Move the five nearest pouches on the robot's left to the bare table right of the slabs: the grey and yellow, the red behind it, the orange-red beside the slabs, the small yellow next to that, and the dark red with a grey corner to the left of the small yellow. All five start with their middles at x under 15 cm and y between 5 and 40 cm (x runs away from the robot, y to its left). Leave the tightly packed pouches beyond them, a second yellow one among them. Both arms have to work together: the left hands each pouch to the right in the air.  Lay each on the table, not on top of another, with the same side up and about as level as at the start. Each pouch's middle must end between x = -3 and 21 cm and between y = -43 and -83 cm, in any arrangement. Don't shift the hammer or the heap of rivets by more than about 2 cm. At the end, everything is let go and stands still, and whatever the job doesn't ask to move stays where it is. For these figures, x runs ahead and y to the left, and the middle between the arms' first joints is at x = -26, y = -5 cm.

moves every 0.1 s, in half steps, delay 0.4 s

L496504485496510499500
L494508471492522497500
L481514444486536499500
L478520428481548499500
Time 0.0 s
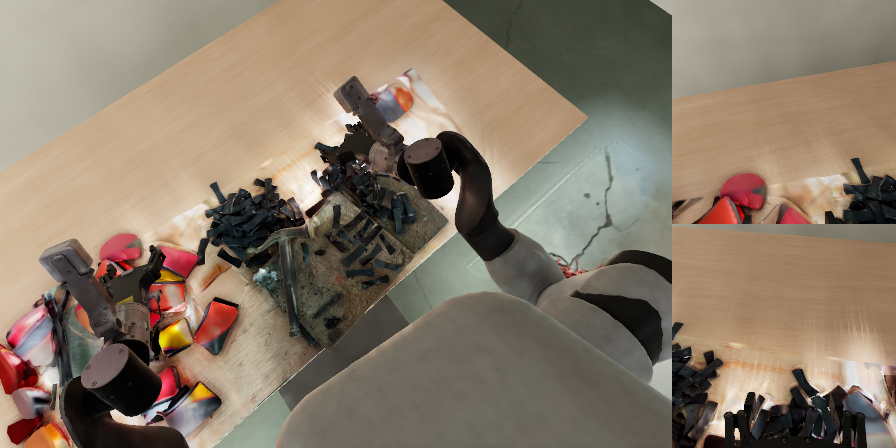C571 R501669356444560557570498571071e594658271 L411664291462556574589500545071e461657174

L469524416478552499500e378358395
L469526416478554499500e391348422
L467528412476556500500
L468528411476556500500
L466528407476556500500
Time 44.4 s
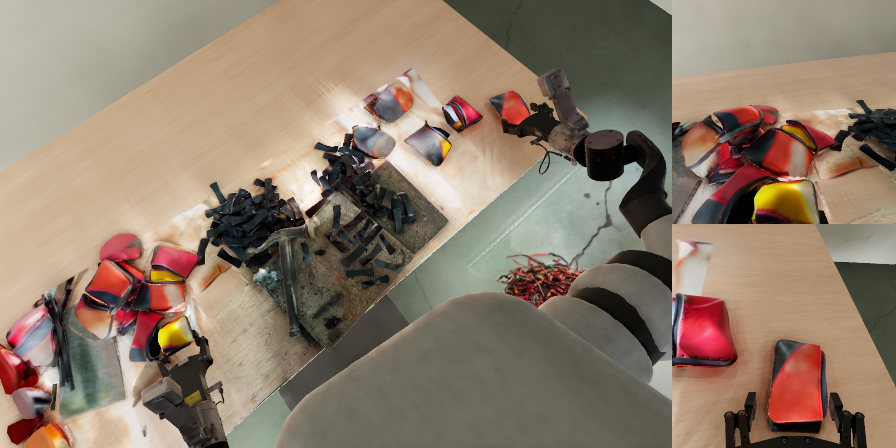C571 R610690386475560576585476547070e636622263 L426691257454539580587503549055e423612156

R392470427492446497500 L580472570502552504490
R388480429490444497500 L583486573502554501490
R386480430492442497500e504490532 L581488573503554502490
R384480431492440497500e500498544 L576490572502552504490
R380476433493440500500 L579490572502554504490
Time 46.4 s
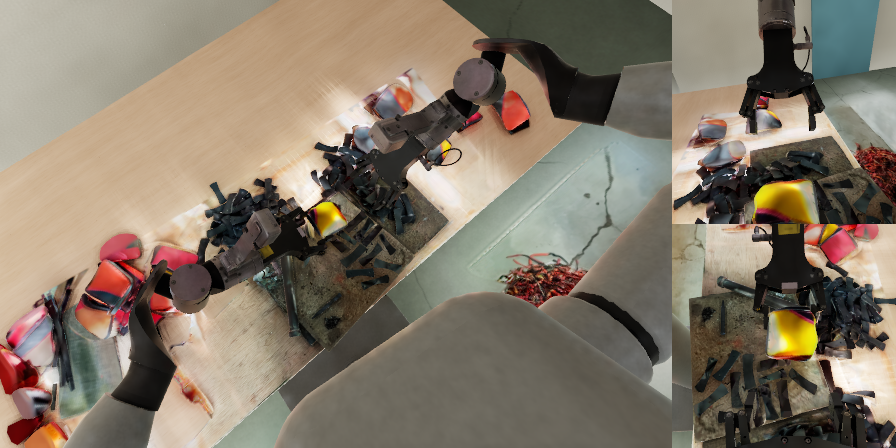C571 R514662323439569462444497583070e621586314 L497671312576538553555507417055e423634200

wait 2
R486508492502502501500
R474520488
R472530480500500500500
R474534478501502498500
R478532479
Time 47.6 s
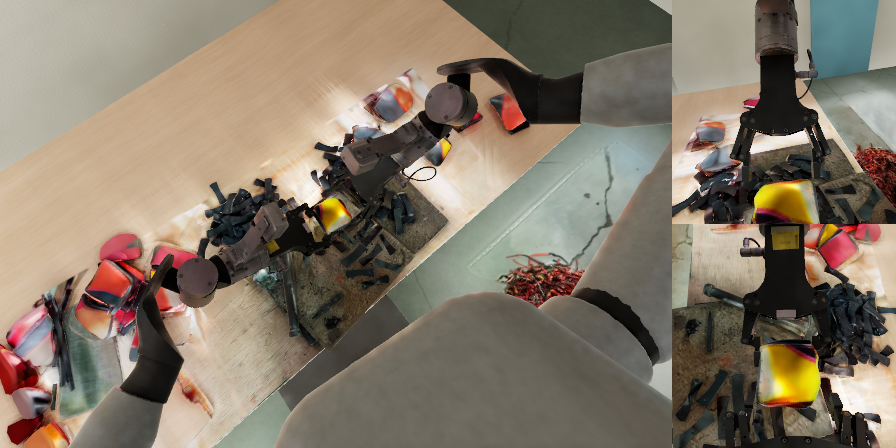C571 R504670318438570465446495584070e611582321 L498672313575539553555507417055e424636202

R497506498500500500460
R498504499500500500460
R498502499500500500460
R500502500500500500460
R500500500500500500460
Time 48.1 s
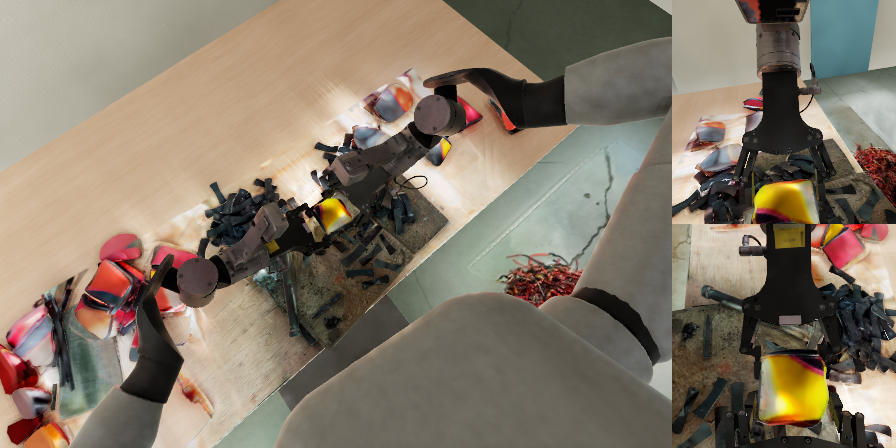C571 R502673316438570464446495584059e607582323 L498672313575539553555507417055e424636202

R500500500500500500460
L503498500500500500517
L500498500500500500517
L500498500500500500514
hold
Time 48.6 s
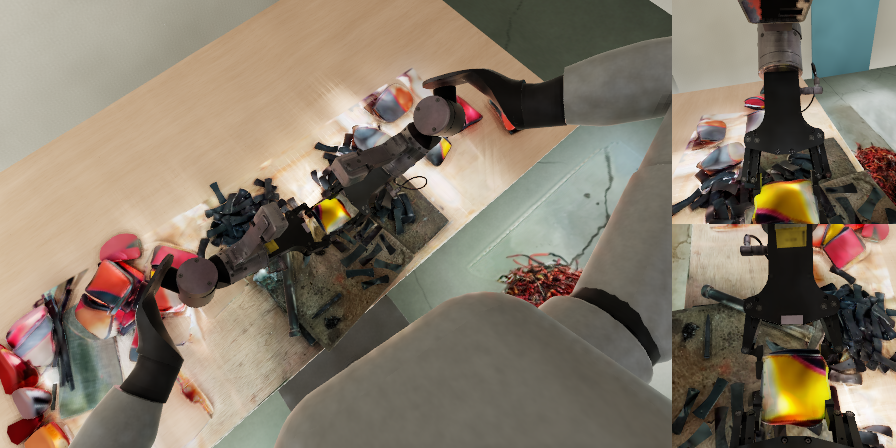C571 R502673316438570464446496584055e607582324 L498672313575539553555507417055e424636202

R511502505 L486494492
R522502511 L473488483
R545502523500506500490 L447484467
R558502532499512502490 L431480455
R578502542497526500490 L409492442493488500500
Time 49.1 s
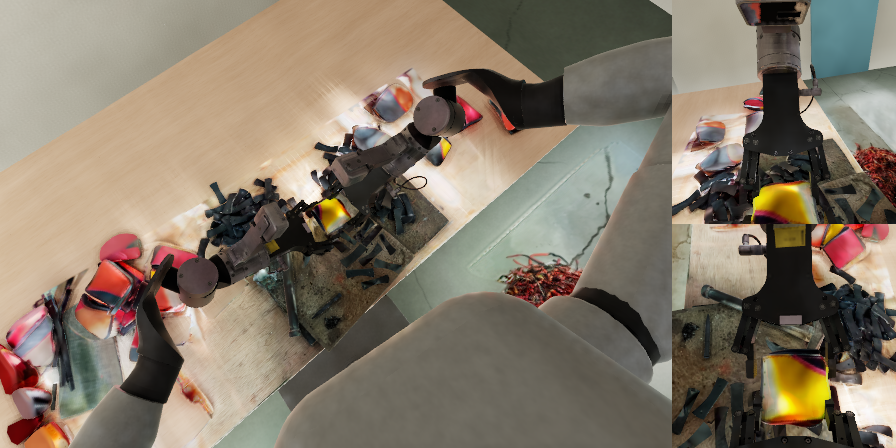C571 R502673316438570464446495584055e610583322 L498671312576539553555507417070e423635200

R594504548499534502490 L394502431487478498500
R603502552498542503490 L384514421482472497500
R608500556498548503490 L384518418480468498500
R610498560498554503490 L383522416477466498500
R610500560498554503490 L385522417477466498500e508430410
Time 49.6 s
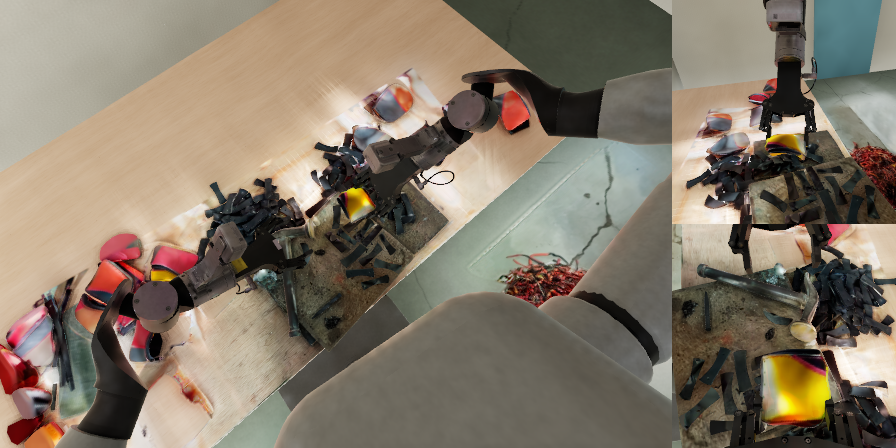C571 R520674325434570474459496591055e623589309 L480668300572540556561502420070e419626185

R615504556498554503490e525550373 L385522417478464496500e512426422
R618508555499556502490e513542383 L386524415476464495500
R617506557499556502490 L384526414475466497500
R618506558497554500490 L382524415474464498500
R619508557497552500490 L379524415477464498500
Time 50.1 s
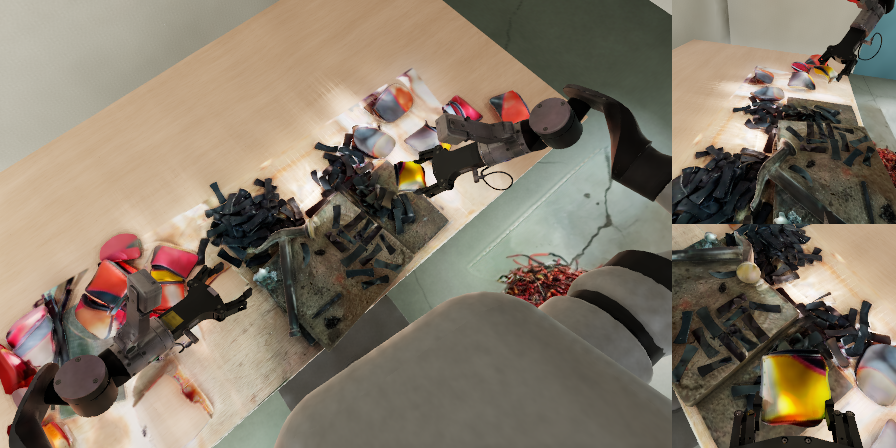C571 R548675339428569504503497600055e640604277 L451672280556548568581486443070e419609163

R618508555497550500490 L383524413477466498500
R609512551499544502490 L390530416477470498500
R601516548499540502490e489528475 L396532422480474498500
R582526540499532502490e489530487 L411542436484478498500
R569532535502526501490 L425548446487482498500
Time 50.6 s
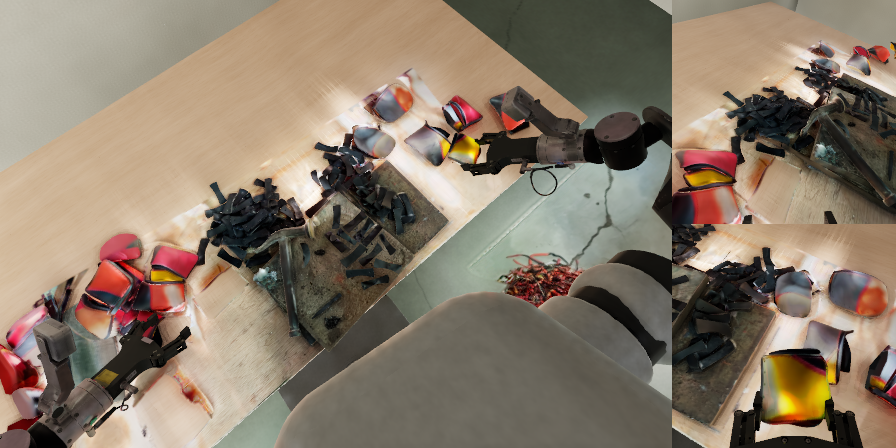C571 R578677354437569535548499588055e640611258 L422677260536560571593473475070e421592153

R548538522500514500490 L458552477494490498500
R533540516 L480552503
R521532512 L498540516
R514522508 L501526516
R505512504 L501512508
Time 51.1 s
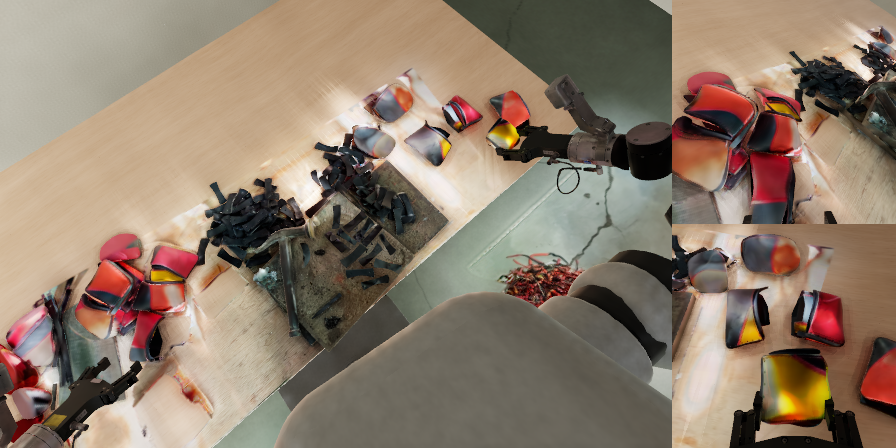C571 R599684364448569550569499572055e639616254 L402686246525568569595469495070e422589152

R499504502 L498502503
R496500499 L494500501
L494500501
hold
hold
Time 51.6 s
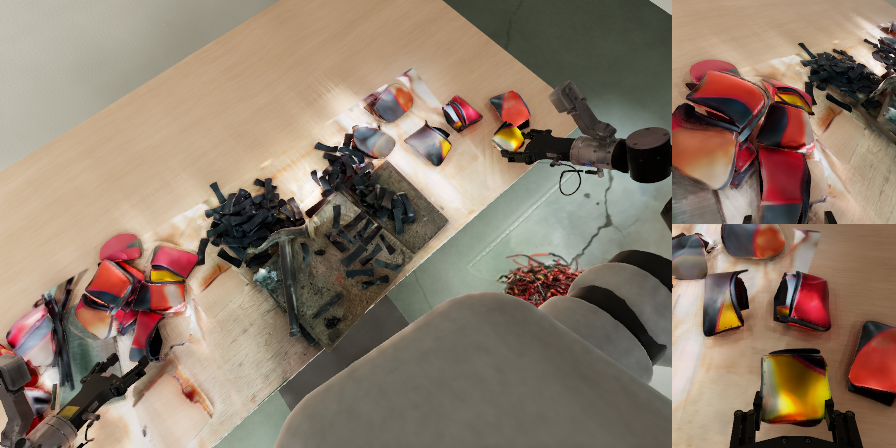C571 R602689366448570550569500572055e638617257 L403693248526568569595469495070e421596154

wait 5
R500516500 L500510510498498499500
R500530500 L502520518
R503538502 L506524526500498500500
R502536504 L507524527499496502500
R502530504 L510522524
R500528503499500502490 L509518521
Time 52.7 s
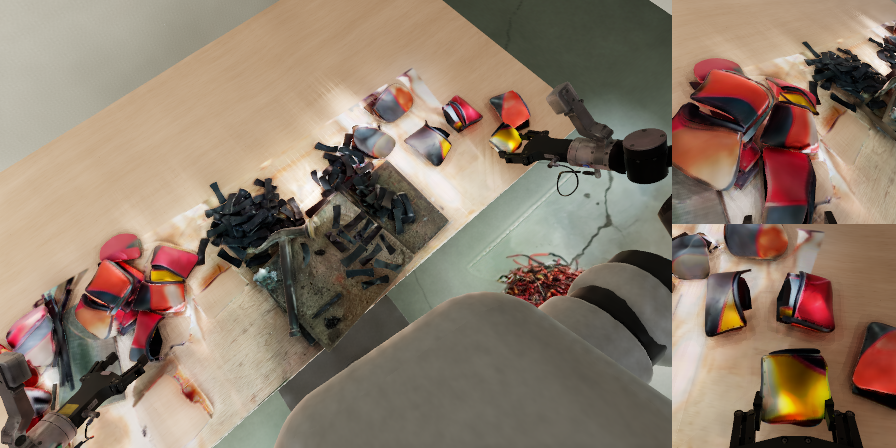C571 R601692365448569550569500573055e638618258 L402695250525568569595469496070e420598154

R502522504 L507516517
R502518504 L505512514
R500512503 L503508510
R502508501 L503506507
R503504502501500498516 L502504504500500500460
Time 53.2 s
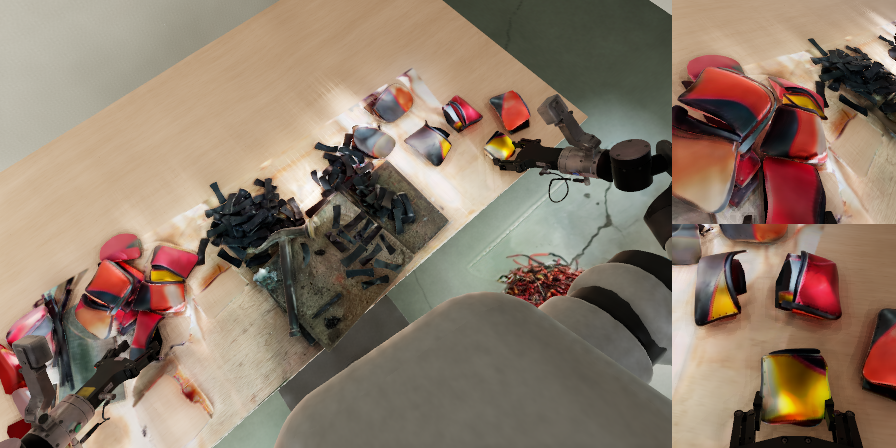C571 R601700365447569549569501572055e637621260 L404700256523569569595470498070e420604157

R503502502501500498516 L502502501500500500460
R503500502500500500514 L500502500500500500460
L501502498500500500460
L501502498500500500460
L501500498498500499460
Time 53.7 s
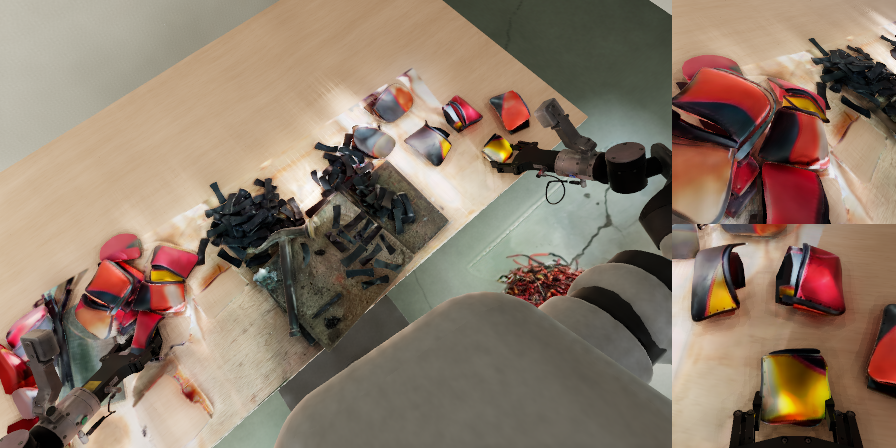C571 R601701365447569549569501573066e636622261 L404701257523569569595470498047e420606158

hold
hold
hold
hold
R507490493 L502492494
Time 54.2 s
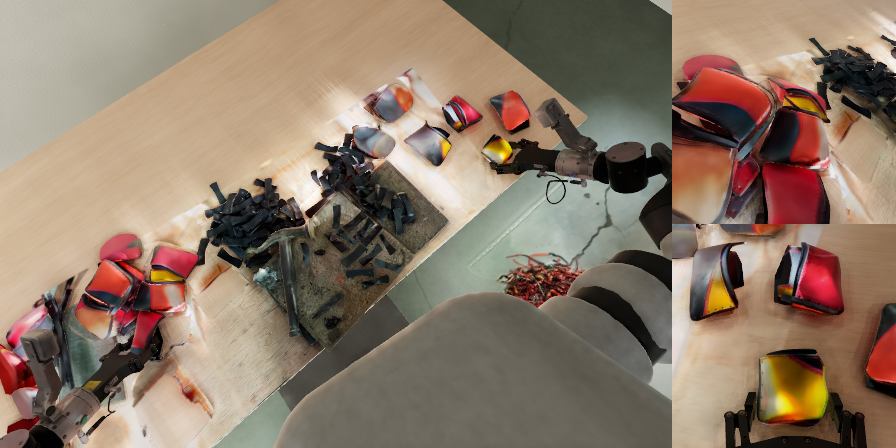C571 R602701366447569549569501573070e636622260 L404701257523569569595469498047e420606158

R515480486 L504482488
R522464474 L505458486
R523452465 L505438486
R503430458500494500500 L507412497502508504490
R483416456503486500500 L511396505505516506490
R450420454504472501500 L547410537507524510490
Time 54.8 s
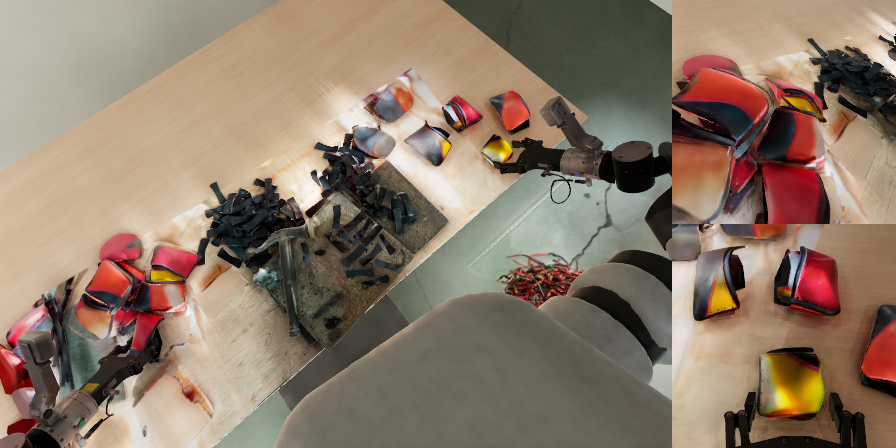C571 R603697364447569549568501573070e637619258 L405697256524569568595469498047e420602156

R426430452502464501500 L579436557506528512490
R406450456504458501500 L608460573509532509490
R394466458506454502500e502502518 L610478580509532511490
R390478458505452504500e501510533 L615486580509534511490
R384476463506452505500 L616484582510536510490
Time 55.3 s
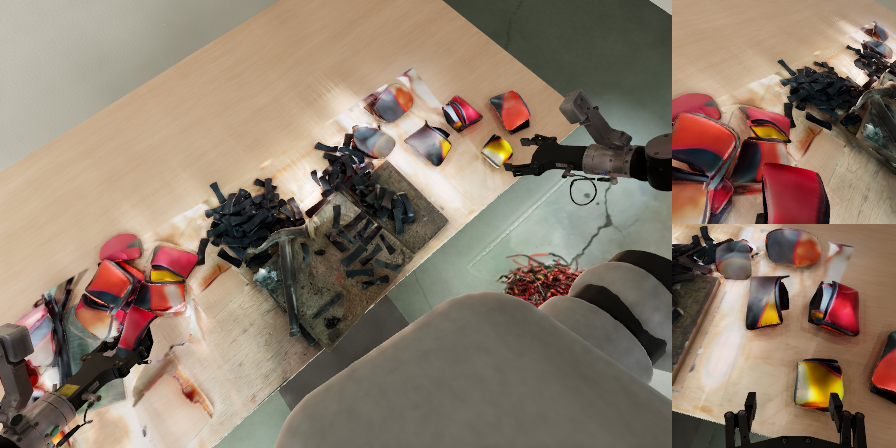C571 R595678353438567540554500584070e640612251 L415678260530569566595475483047e421594154

R382478462506448502500 L615484580510536510490
R383480460506448502500 L617484580510536510490
R385480461506448505500 L617486580510536510490e501590584
R386480460506448505500 L617486580510536510490e504584597
R386480460505450504500 L617482580511534508490
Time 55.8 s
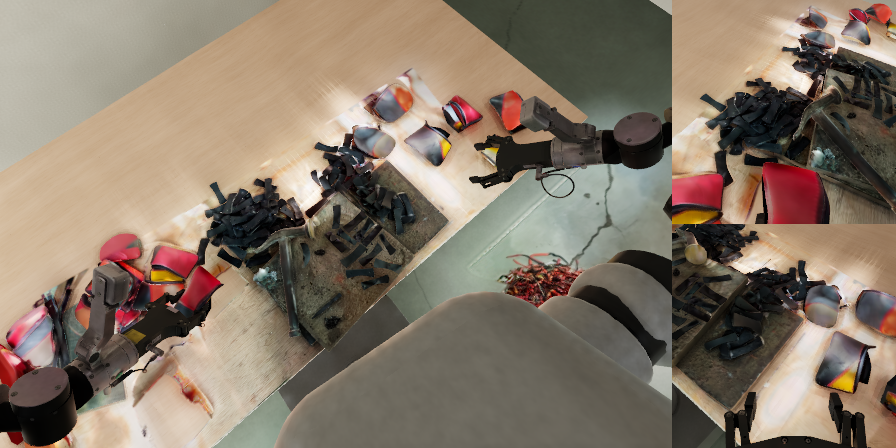C571 R567671342424564513514497599070e640610261 L442676279541570559588487454047e418609164

R389480459505452504500 L614486578509532509490
R398480463506458502500 L608488573507530507490
R407484468504464501500 L603488569507528507490
R422488471504470501500 L587492558507522507490
R436492476504474498500 L577492551505518506490
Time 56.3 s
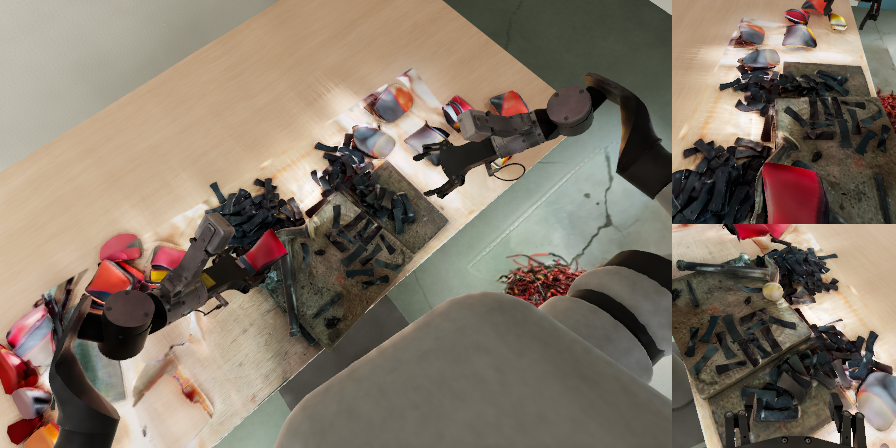C571 R538666332423561481470492595070e637604285 L471674297551571549570499429047e419626187

R448494480503480500500 L561494542502512504490
R457498484503486500500 L551494535500508503490
R471502486500494497500 L534496525
R481502489 L526496519
R490502493 L512498511e511510508
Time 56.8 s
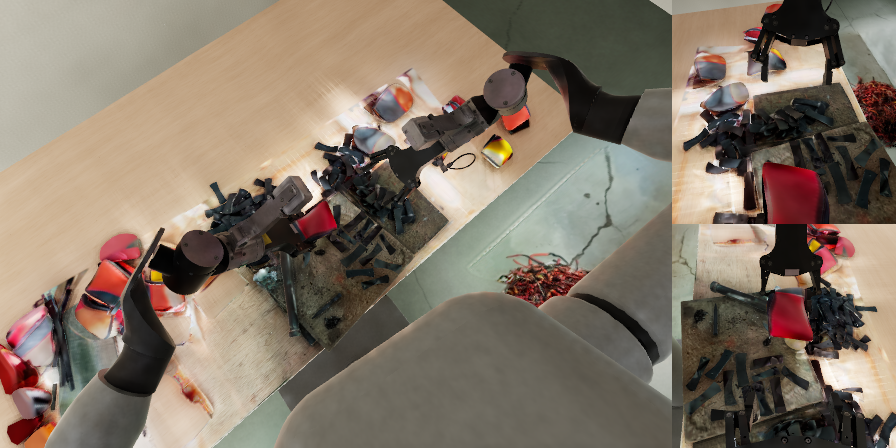C571 R517662326428560465448487584070e627590308 L492672311555572543556506417046e423631210

R496502495 L505500504e507508500
hold
hold
hold
R487514493
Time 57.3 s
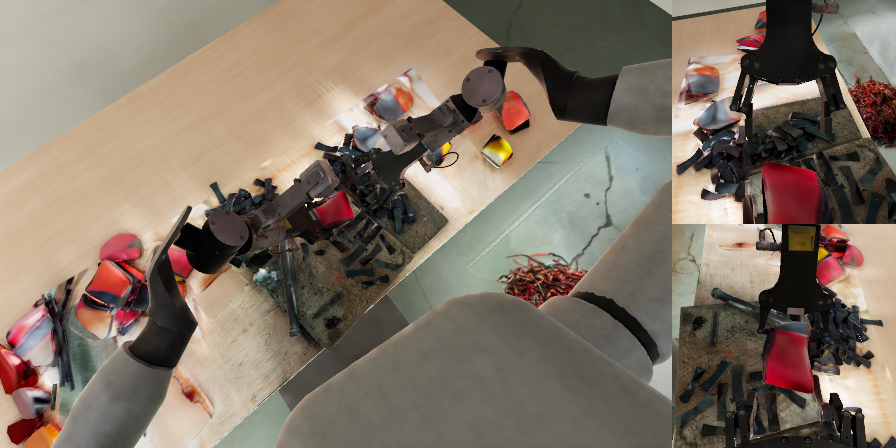C571 R513662324430561463445488583070e620583315 L497672315555572542555507416046e426633217

R474526488
R470534481497500500500
R470536481
R472534480
R473528483
R479522488
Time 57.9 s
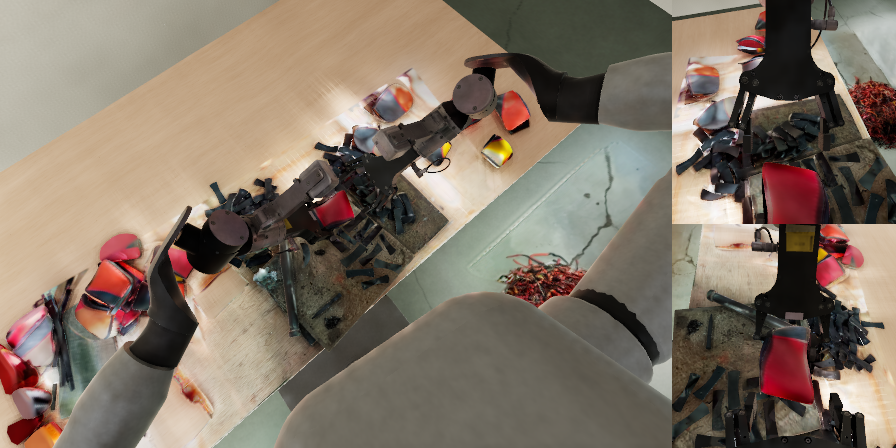C571 R508665322429560463446487583070e615581318 L497672315555572542555507416046e426633217

R484520488e483512513
R489514492e493514507
R492510494
R496506499500500500460
R499504502500500500460
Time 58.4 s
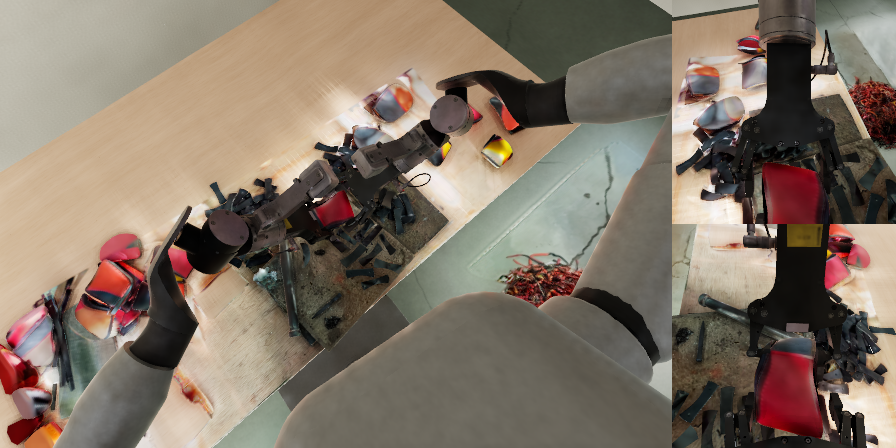C571 R502671318429560462446488583070e607580324 L497672315555572542555507416046e426633217

R500502503500500500460
R500502503500500500460
R500502503500500500460
R500502503500500500460
hold
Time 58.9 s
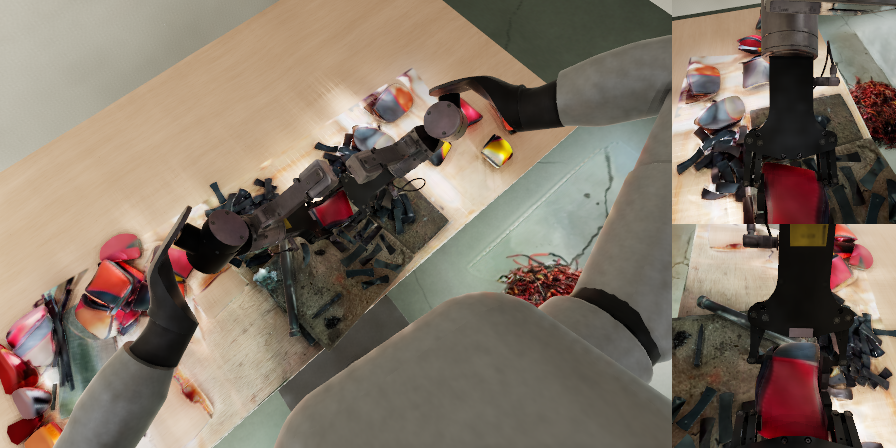C571 R501673317429560462446489583052e605582325 L497672315555572542555507417046e426633217

hold
L501498498501500498525
L501498498501500498525
L501498498500500500522
L494500501499498502506
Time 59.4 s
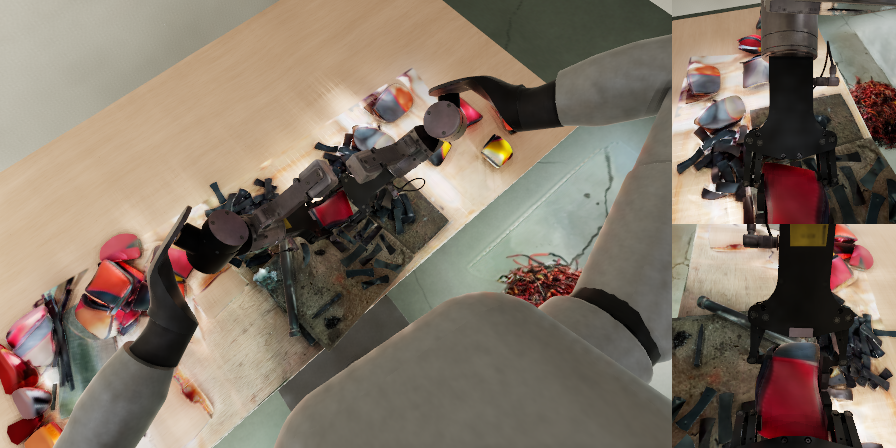C571 R500673317429559462446489583052e605582325 L497672315555572542555507417046e426633217

R513500502 L487490493
R525500506 L481476489
R549502518497508500490 L460464476
R563502528494518501490 L445456467
R586502535490532500490 L415464454
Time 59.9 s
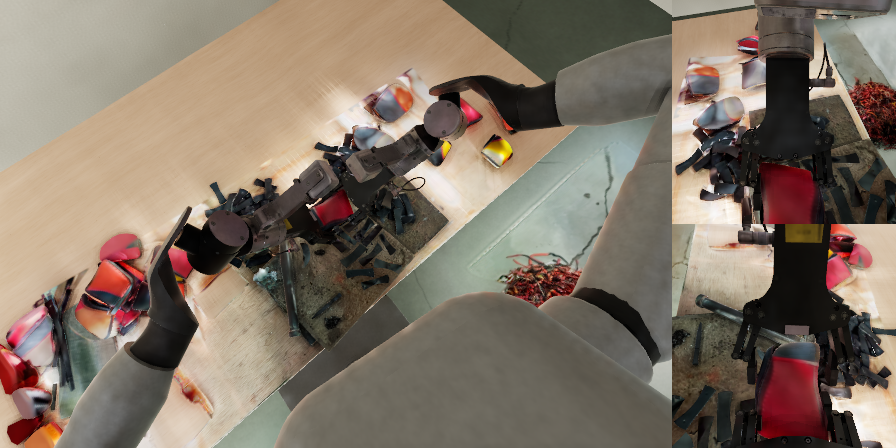C571 R501673317429560462446489583052e608583323 L497671314555572542555506417070e425632215

R601502538487544501490 L397474445
R608502541483554503490 L386490442
R610498545479560505490 L388498444
R608496548479562505490 L403502450
R610502545482562502490 L414504455
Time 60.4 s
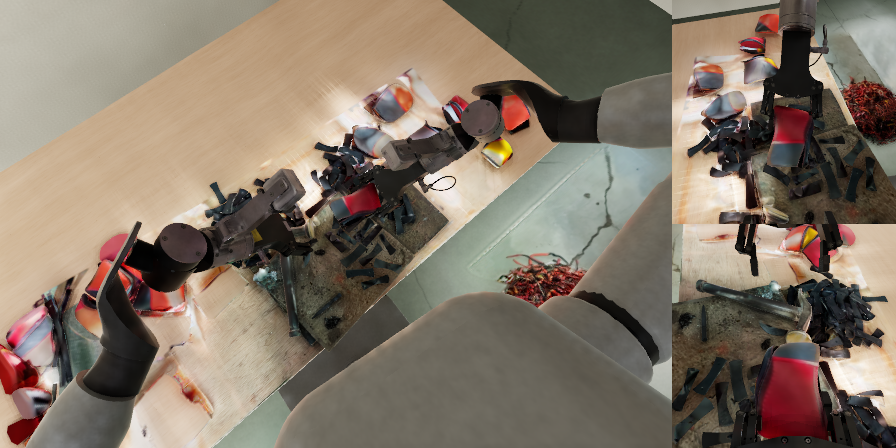C571 R521675325424559473463495593052e624590308 L482663304556572541554506416070e419626204

R616504542480560500490e519534368 L430504464
R618506541480560500490e508530380 L439504471
R612508544483556503490 L458502480
R608516541484550501490 L469502485
R594528534486542499490 L483502493
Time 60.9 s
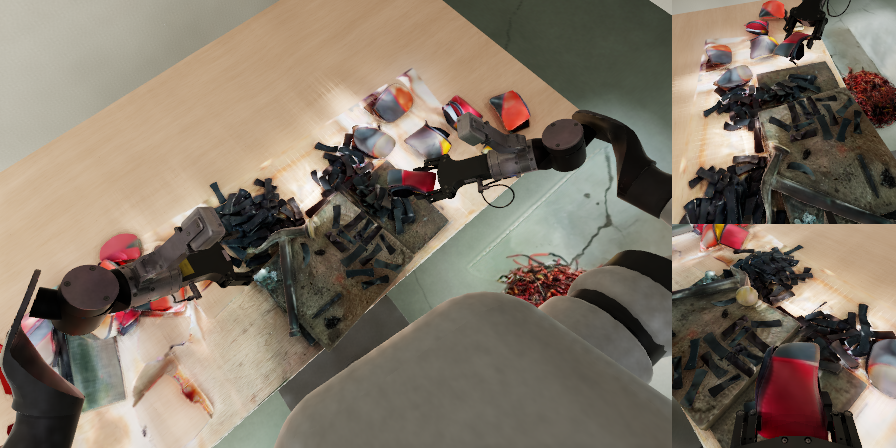C571 R549677336418557506516513598052e641604273 L459662292555572542554507416070e414618187

R579536527488534499490e489528465 L492502497
R556540518494518501490e489530485
R535536516499506502490
R522530511
R514522508
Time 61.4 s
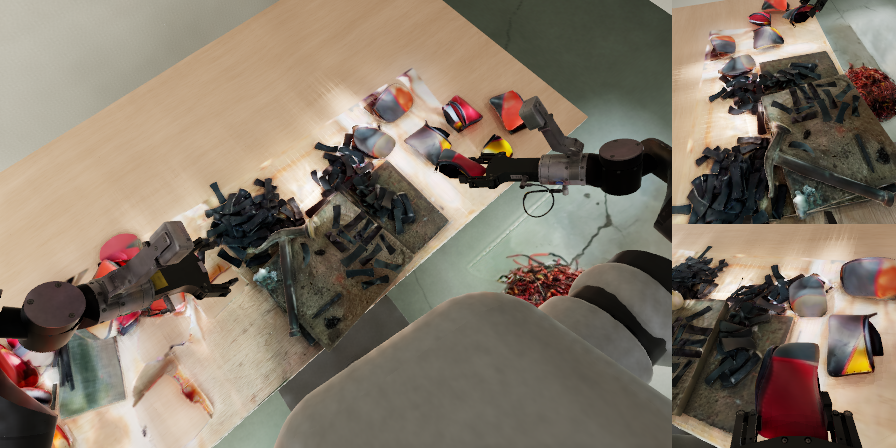C571 R575682345426560531554525580052e641609256 L453662289555572542555507417070e413615182

R505510504
hold
hold
hold
hold
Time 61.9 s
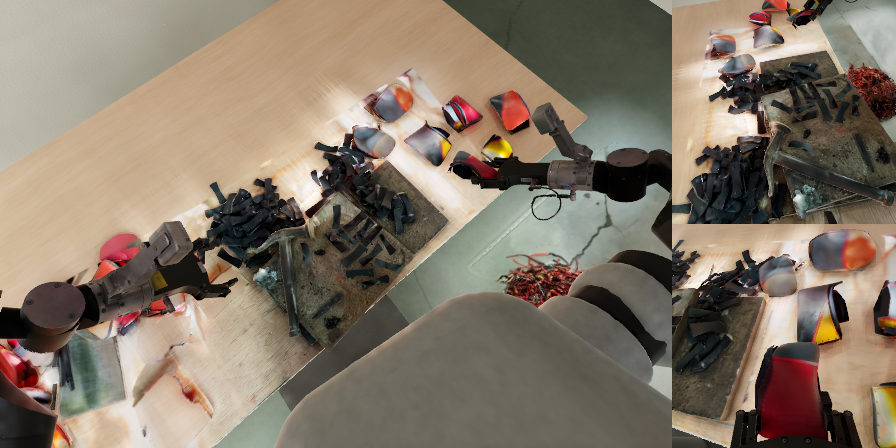C571 R581689348427560533556526578052e640613256 L453662289555572542555506417070e413615182

R497514500
R500528500
R500536500
R499536502
R499532502
R500528503
R500522503
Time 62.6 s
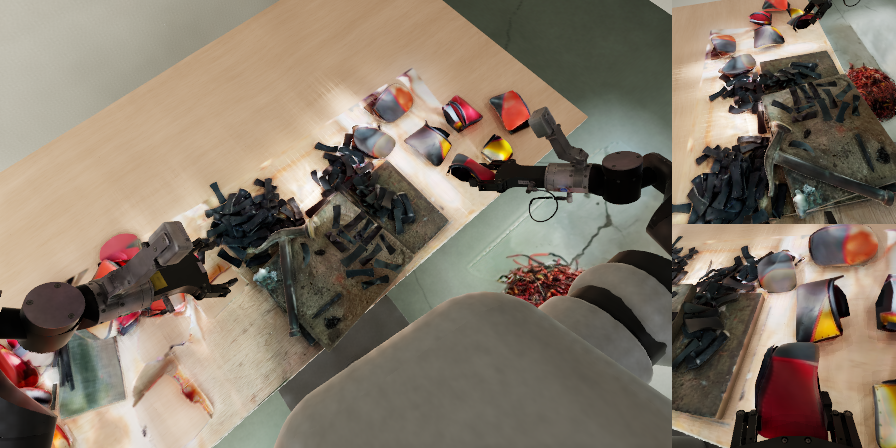C571 R581694347426560532556526579052e639615257 L453662289555572542555507417070e413615182

R500518503
R500512503
R500508503
R499504502503500500519
R500502500502500501519
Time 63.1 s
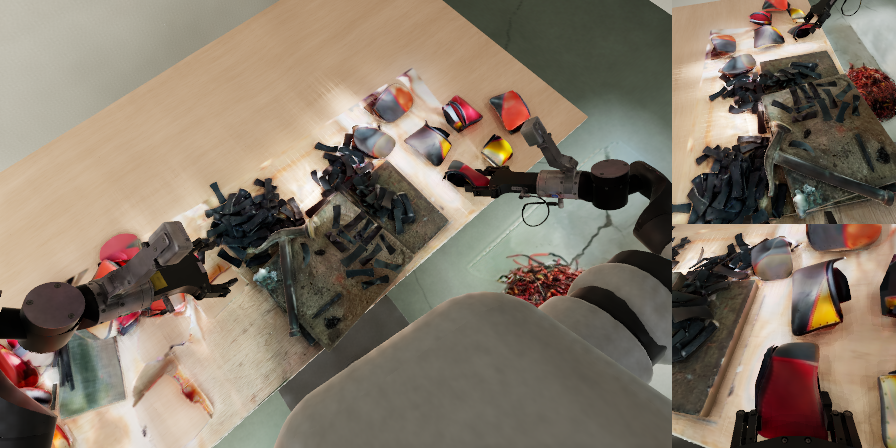C571 R581700348426559532556527579052e638618259 L453662289555572542555507417070e413615182

R500500500500500500516
R501502498500502500505
R500500500
hold
R515490493
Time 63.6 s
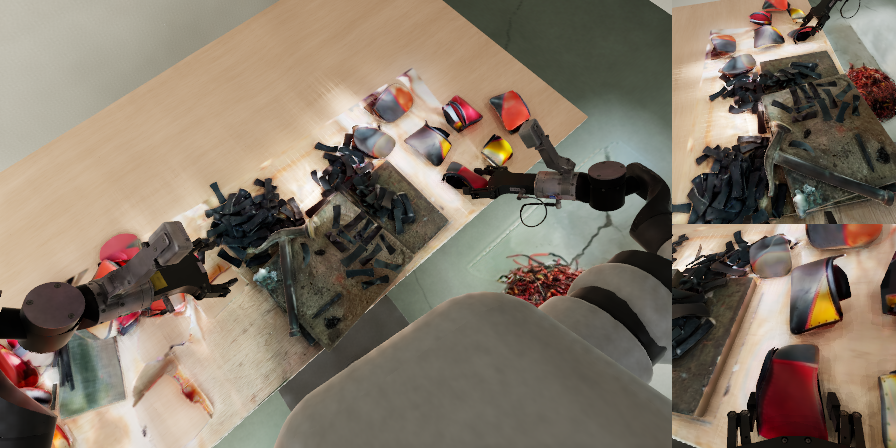C571 R581701348426559532555526579069e638618260 L453662289555572542555507417070e413615182

R528480488
R540456482
R545434478
R544422480
R537416483
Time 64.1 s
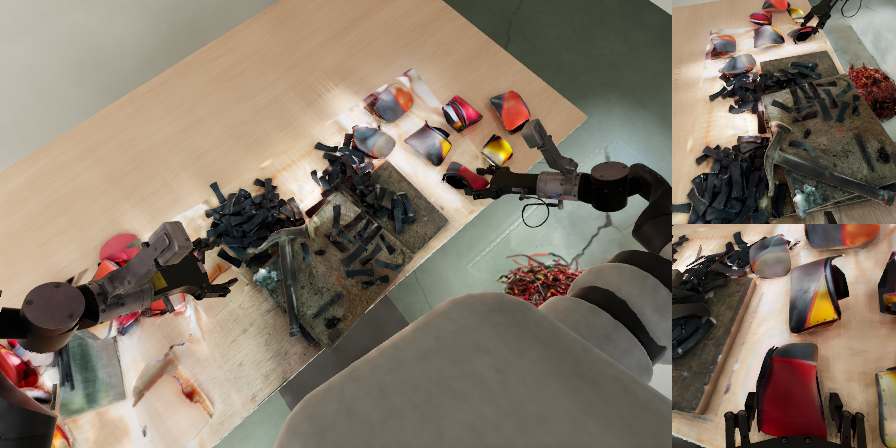C571 R583699347426559533556526579070e639616258 L453662289555572542555507417070e413615182

R525426489
R519438491e494500464
R512456494e491516469
R508462503
R502480501
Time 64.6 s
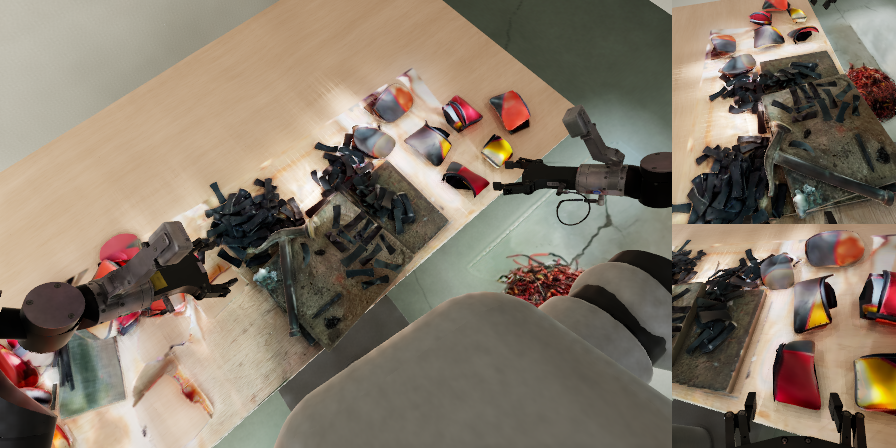C571 R592680343426559533556526579070e640608250 L453662289555572542555507417070e413615182

R501494498
hold
hold
hold
hold
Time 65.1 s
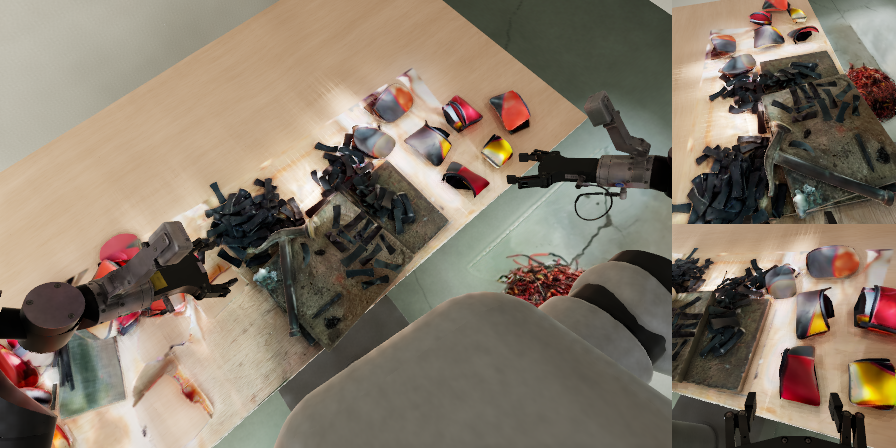C571 R594673342426559533556525579070e640608245 L453662289555572542555507417070e413615182

hold
hold
hold
hold
hold
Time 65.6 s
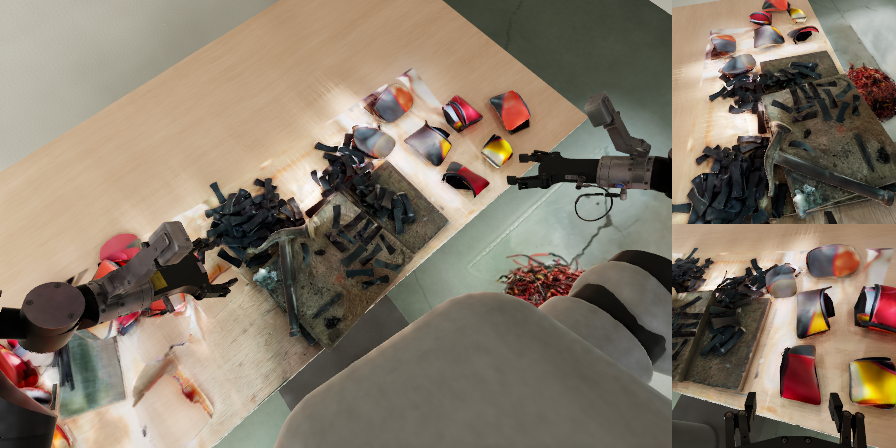C571 R594673342427559533556526579070e640608245 L453662289555572542555507417070e413615182

hold
hold
hold
hold
hold
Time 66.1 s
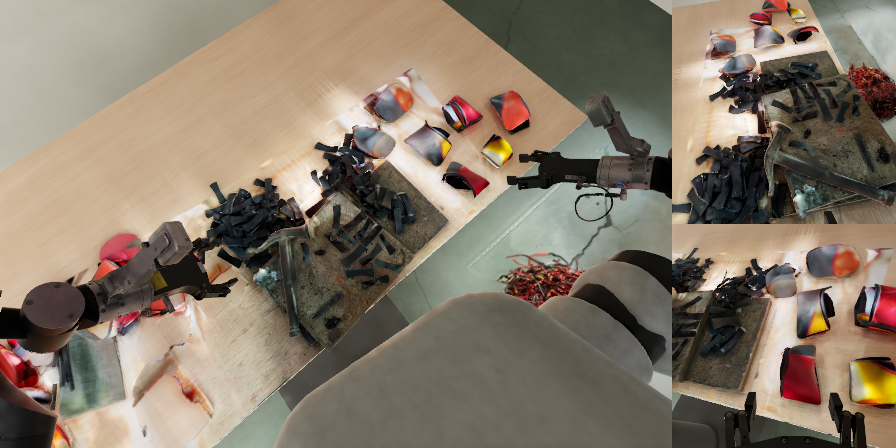C571 R594673342427559533556526579070e640608245 L453662289555572542555507417070e413615182

hold
hold
hold
hold
hold
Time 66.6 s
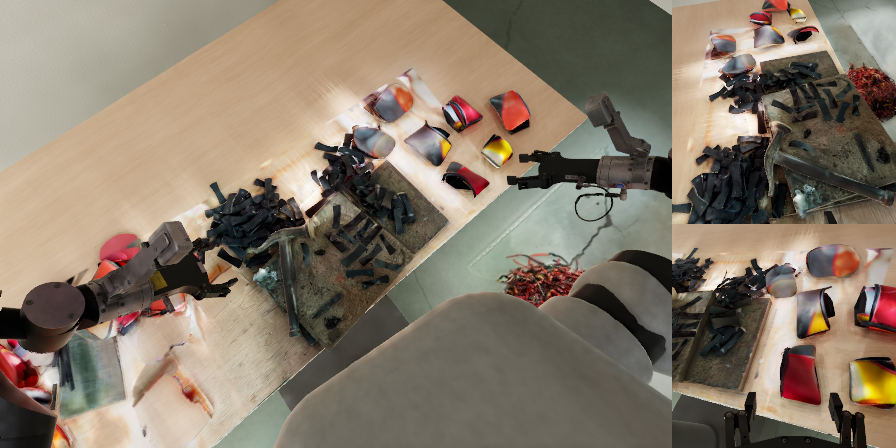C571 R594673342427559533556526579070e640608245 L453662289555572542555507417070e413615182

done
